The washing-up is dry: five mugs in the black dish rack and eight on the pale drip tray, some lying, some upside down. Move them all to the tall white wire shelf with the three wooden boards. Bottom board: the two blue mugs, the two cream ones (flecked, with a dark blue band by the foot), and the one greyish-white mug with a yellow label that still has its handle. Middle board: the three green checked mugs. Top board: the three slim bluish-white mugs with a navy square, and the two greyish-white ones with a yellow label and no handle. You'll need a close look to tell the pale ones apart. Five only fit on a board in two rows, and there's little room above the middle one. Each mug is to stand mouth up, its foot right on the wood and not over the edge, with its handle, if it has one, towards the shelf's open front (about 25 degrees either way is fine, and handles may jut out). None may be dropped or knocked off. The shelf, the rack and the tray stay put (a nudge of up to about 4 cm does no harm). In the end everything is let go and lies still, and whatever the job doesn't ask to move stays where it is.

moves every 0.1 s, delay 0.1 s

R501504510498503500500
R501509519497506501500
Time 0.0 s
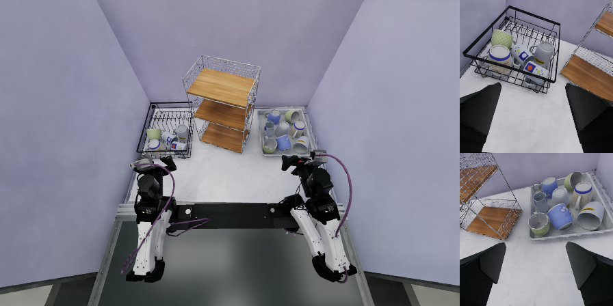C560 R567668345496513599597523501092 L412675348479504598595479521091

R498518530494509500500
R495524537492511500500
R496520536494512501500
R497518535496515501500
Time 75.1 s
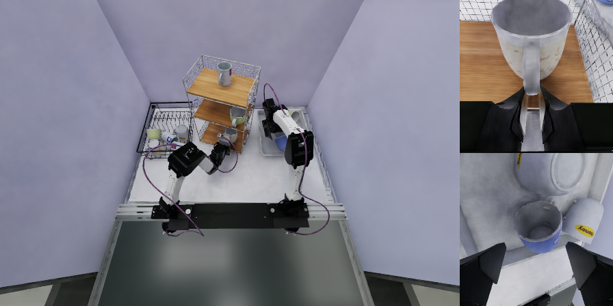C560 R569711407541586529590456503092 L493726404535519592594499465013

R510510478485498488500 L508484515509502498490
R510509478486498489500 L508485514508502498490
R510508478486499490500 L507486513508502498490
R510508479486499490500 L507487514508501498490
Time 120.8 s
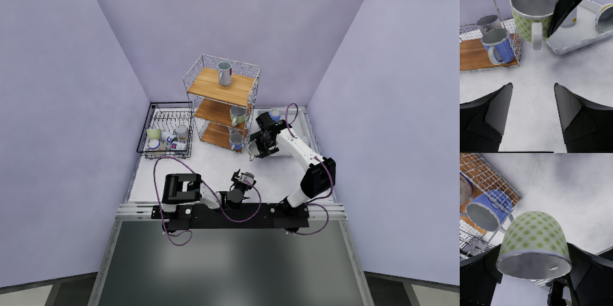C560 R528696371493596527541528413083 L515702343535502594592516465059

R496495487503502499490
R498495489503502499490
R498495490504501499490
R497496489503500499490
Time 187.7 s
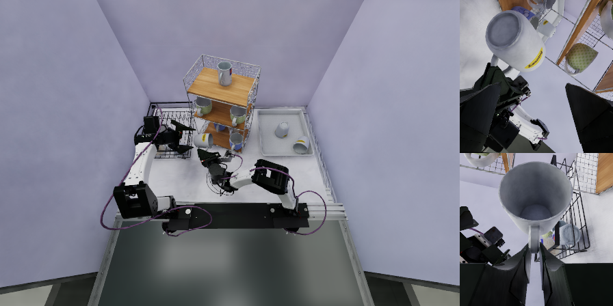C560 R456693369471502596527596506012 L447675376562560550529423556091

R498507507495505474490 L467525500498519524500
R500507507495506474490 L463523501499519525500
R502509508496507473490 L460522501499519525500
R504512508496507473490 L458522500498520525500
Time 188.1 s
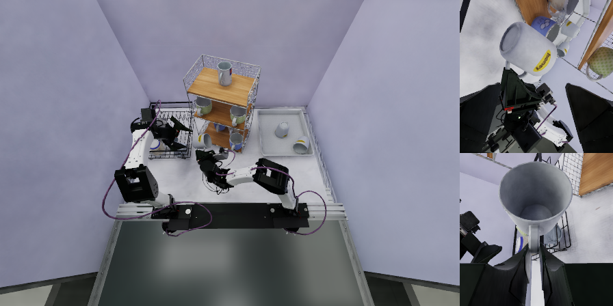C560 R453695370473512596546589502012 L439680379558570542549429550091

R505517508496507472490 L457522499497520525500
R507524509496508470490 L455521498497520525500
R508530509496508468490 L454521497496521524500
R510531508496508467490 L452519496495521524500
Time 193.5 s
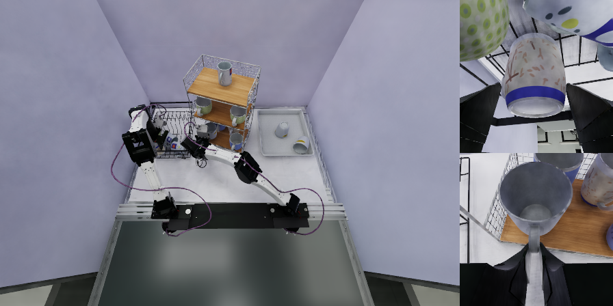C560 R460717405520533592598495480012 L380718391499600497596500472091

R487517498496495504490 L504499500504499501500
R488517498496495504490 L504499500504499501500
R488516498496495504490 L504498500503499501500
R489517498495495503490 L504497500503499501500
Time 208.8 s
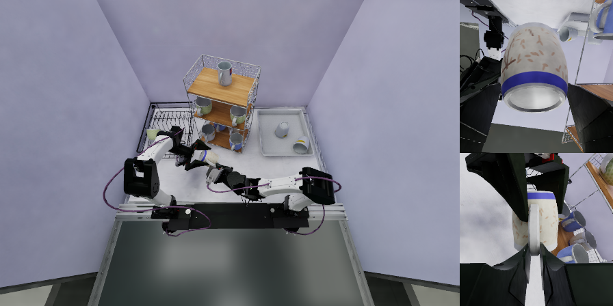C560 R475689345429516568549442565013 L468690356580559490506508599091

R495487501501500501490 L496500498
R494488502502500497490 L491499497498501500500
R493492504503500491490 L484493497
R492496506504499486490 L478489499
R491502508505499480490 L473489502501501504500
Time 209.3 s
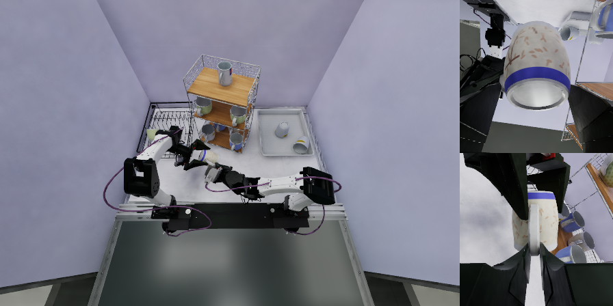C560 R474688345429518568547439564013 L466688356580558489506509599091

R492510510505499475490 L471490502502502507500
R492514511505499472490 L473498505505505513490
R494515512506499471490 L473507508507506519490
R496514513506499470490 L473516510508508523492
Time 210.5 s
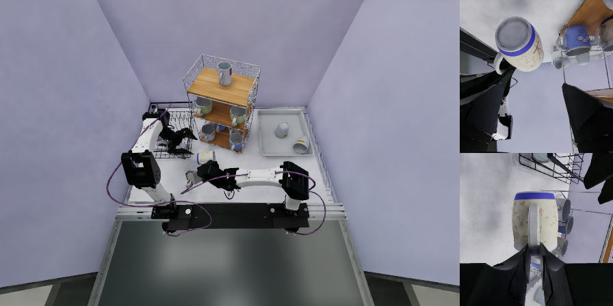C560 R465698352449555566487419557013 L447687370551586500519489598082

R511508519508501468490 L458521522509508528500
R513507520509501467490 L457519523509508529500
R514506520509501467490 L456518525509508529500
R515505520509500466490 L456517528510509529500
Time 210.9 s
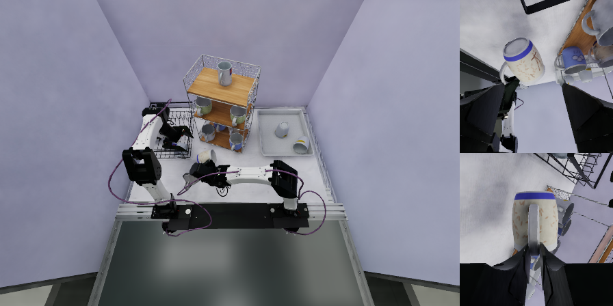C560 R464701355460564566465423553013 L439690375533594504528487595082

R517504520510500466490 L456516528510509530500
R518504520510500465490 L456515529509509530500
R519503520510500465490 L456513530509509531500
R520503520510500464490 L456513532508509531500
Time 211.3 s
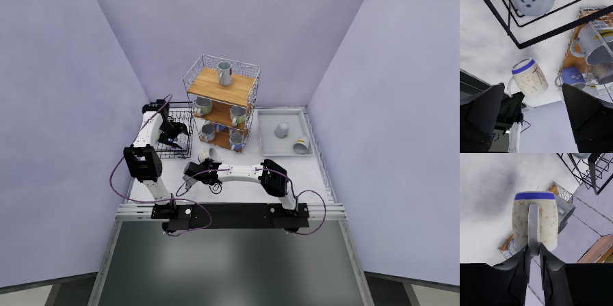C560 R463705359475570567443433548013 L429692383512599510538486591082

R521502520510500464490 L455513533508509531500
R523501521510499463490 L456515534507509532500
R524500521510499462490 L455515535506508532500
R525498520510498461490 L455516536505508533500
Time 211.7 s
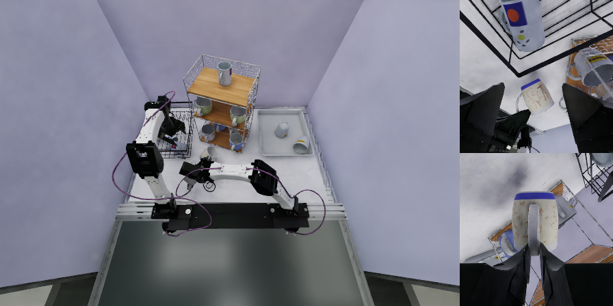C560 R462708363489572569427447543013 L421696390492599515548491587082

R525497520510498461490 L455517536505507533500
R526496520510497460490 L455518536504507533500
R526495521510497460490 L455517536504507534500
R527495521510497461490 L456517536503506534500
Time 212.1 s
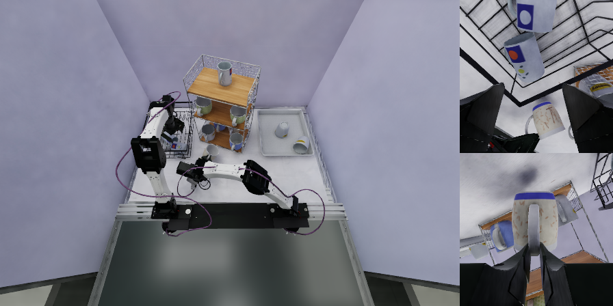C560 R463711367503571570414465538013 L413702398472595517556501583082

R526493521510498463490 L458515535503506533500
R525491517509498468490 L464509528503504527500
R523489515509499471490 L467506525503503525500
R522488513509499474490 L470503522503503523500
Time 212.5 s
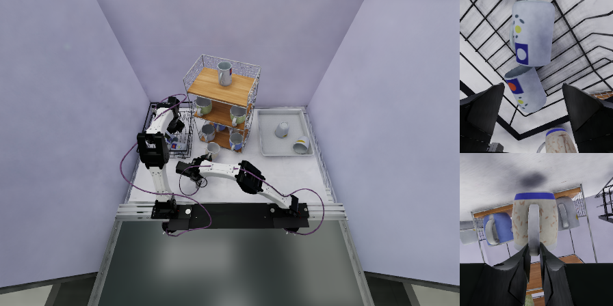C560 R464714370513569572409480536013 L408708404458589518559512580082

R520487512509499476490 L472503521503502523500
R520487511509499478490 L476501517503501519500
R520487510508500480490 L478501515502501518500
R519487510508500481490 L480499514502501517500
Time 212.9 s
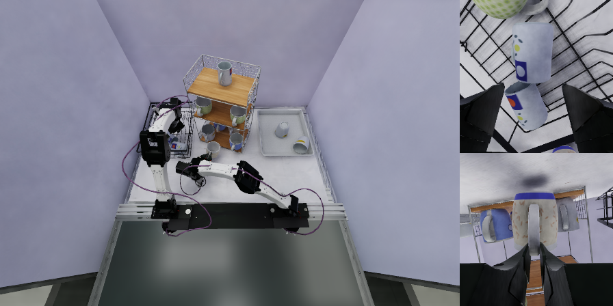C560 R465714372517567572407486534013 L404711407450584519560518578082

R518487510509500482490 L479500514502501517500
R518488510509500482490 L480501513502501516500
R518488509509500482490 L481502511502501516500
R518487508508500483490 L481502511501500516500
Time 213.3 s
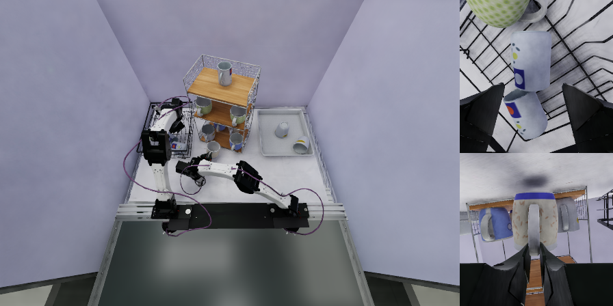C560 R465715373519566573407489534013 L402713410445581520560522577082

R517486507508500484490 L482501509501500515500
R517485507508500484490 L484501507501500513500
R517485507508500485490 L485498506502500512500
R517486506508500485490 L485495506502499511500
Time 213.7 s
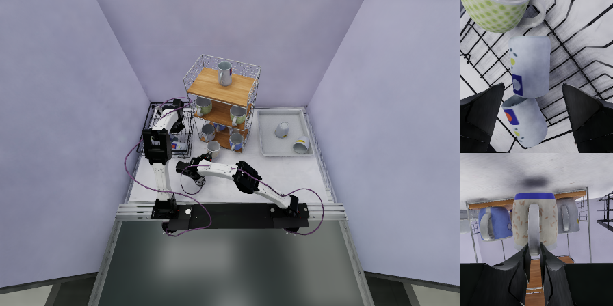C560 R465715373520565573406491534013 L402714411443580519560525576082

R515488505507500487490 L485495505502499511500
R512490503506500489490 L486495504502499511500
R509493502504500492490 L487496504502499510500
R505495501503500495490 L489497502501499509500
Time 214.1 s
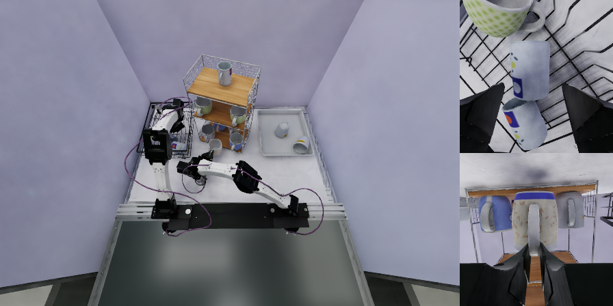C560 R468713375525560576406497533013 L401714412440578521560525576082

R503496500 L491499499500499507500
R501498500 L494501497499499505500
L496502496498499503500
L498503496
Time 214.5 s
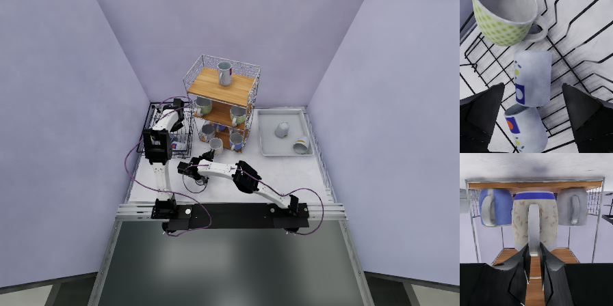C560 R469711375528557578406500533013 L398713413435573522557528577082

L500502497
L501501498
L501500498
L501500498
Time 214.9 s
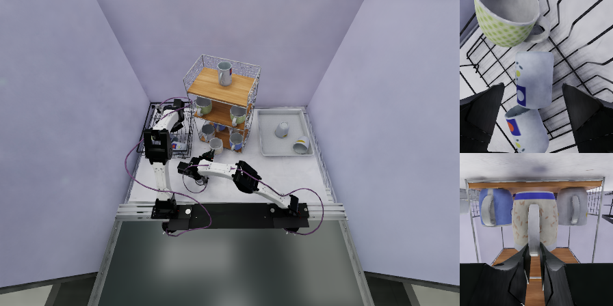C560 R469711375528557578406500533013 L398713412434572521557530577082

hold
hold
hold
hold
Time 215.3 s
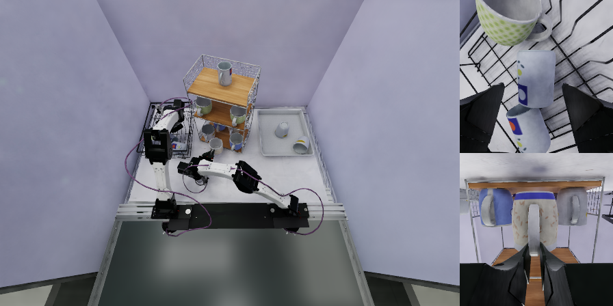C560 R469711375527557578406500533013 L398713412434573520557531576082

L501499501
L501499502
L501499502
L501499502
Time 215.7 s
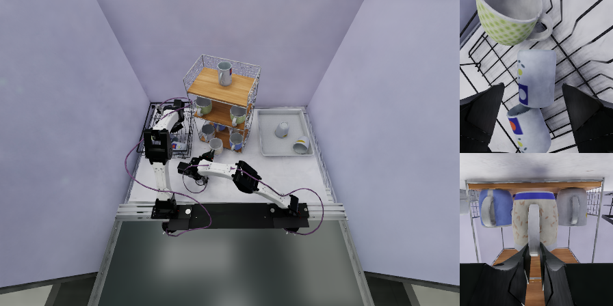C560 R469712375527557578406500533013 L398713411434573520557531576082

L501499502
L501499502
R501499509 L497504505503501500500
R503499519 L493509509505501501500
R507499532 L491513510505502502500
R512500541 L491517507504502504500
R513498543 L488517506503502504500
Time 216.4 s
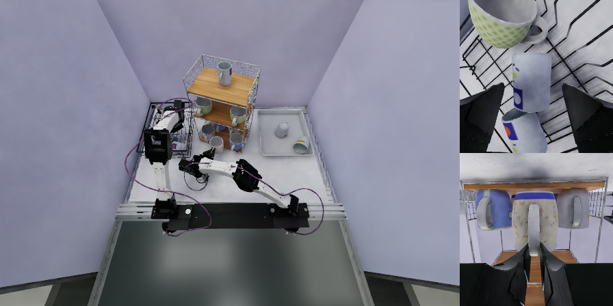C560 R471713380529557577406501534013 L398716413434572523558528577082

R509492538 L485515505502501504500
R502485530501497504490 L483512505502501504500
R499487523501497505490 L481512504501500503500
R497488517501497505490 L480513502500499503500
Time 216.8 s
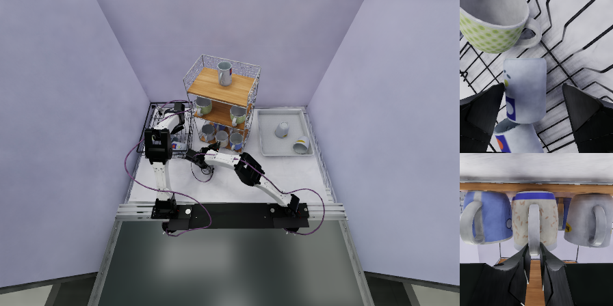C560 R477716392533556576407504537013 L396719415434571526559527576082

R496489514500497505490 L481513501500499503500
R497489512500498505490 L484512500
R497490510500498505490 L486510499
R499492508499499505490 L486509499
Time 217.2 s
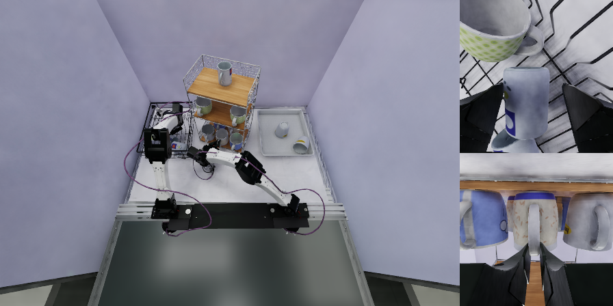C560 R477716396531555577406504535013 L393722416434570526559527576082

R499495505499499504490 L486510498499499502500
R498498503499499504490 L485512497
R498499502498499503490 L486511496498499502500
R497498501498499503490 L489509496
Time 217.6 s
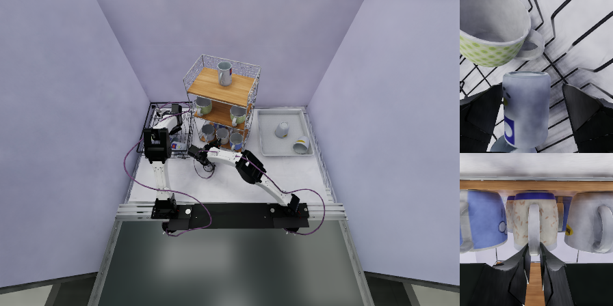C560 R478716397531555578407503535013 L392724417433570526558527577082

R497498501498499503490 L491506496
R497498501498499503490 L492505497
R497498501498499503490 L492505496
R497498501498499503490 L492505496
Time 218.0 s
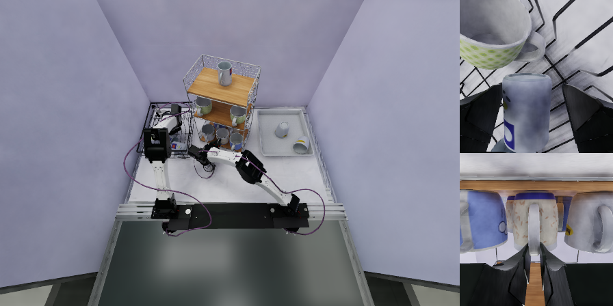C560 R478716397531555578407503535013 L391724417433570526558528576082

R497498501498499503490 L492504496
R497498501498499503490 L494502497499499501460
R497498501498499503490 L496500499500500501460
R497498500499499503490 L498500499499500501460
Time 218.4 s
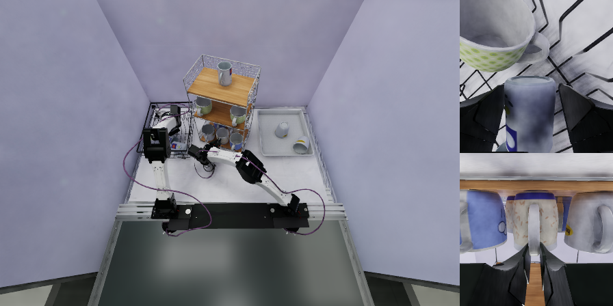C560 R478716398530556577406502535013 L389725416433570525558529576063

R497499500 L500500499499500500460
R498499499 L500500499500500500460
L500501499499500500460
hold
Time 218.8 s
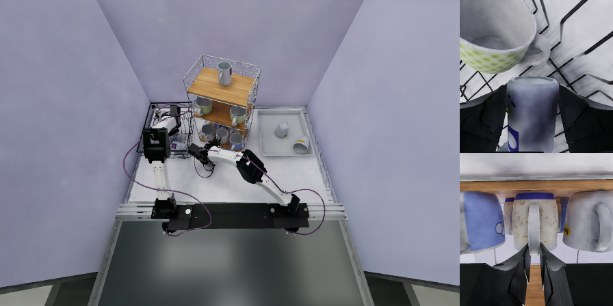C560 R477716398529557577406501535013 L389725416432569525558529576063

hold
hold
hold
R501499500500500499514
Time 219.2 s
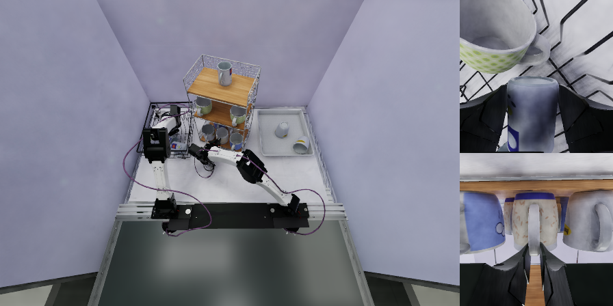C560 R478716398528557577406501534013 L389725416432569525558529576063

R501499500500500499514
R501499500500500500513
hold
R501504500
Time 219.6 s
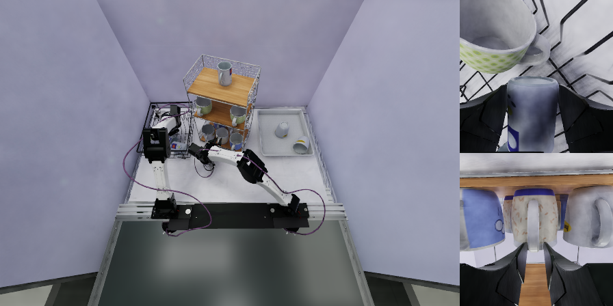C560 R477714398528557577406499534025 L389725416432569525558529576063

R501506500
R501507500
R499501491499501498500 L501490496
R497495482 L502479492498500500490
R494490476499502504500 L503466492
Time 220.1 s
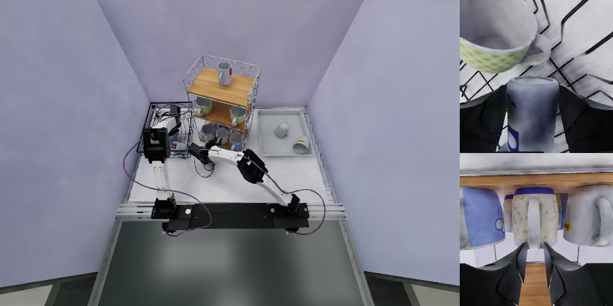C560 R478714398528557577406500535025 L389725416432569524558530576063

R488484471499502510500 L503452494499500499490
R486482471499502519500 L503438500502500498490
R488479474498503526500 L504428506505500497490
R492481477497504531500 L506432505505499493490
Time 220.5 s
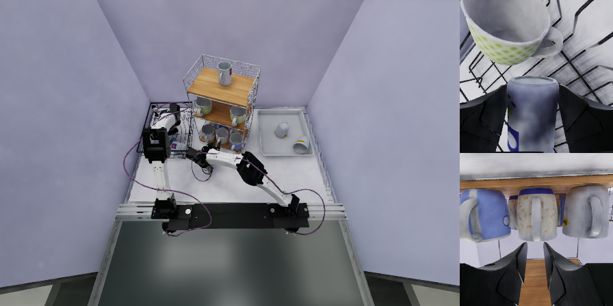C560 R476712390526559576406496535025 L389719412432571518557536573063

R492486479496505533500 L508440501503498488490
R490494479495504533500 L513450495501496483490
R487500478494503533500 L518459489500495480490
R486502477493503533500 L525471482499494477490
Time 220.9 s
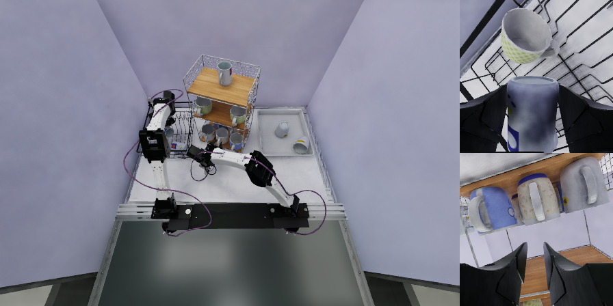C560 R477705386514564575412474539025 L389702415437576519559530575063

R485499477493503534500 L532477475499494474490
R484496478493503535500 L537478473501493473490
R484495478493503535500 L540477475503491472490
R483495479493503535500 L542474475506490473490
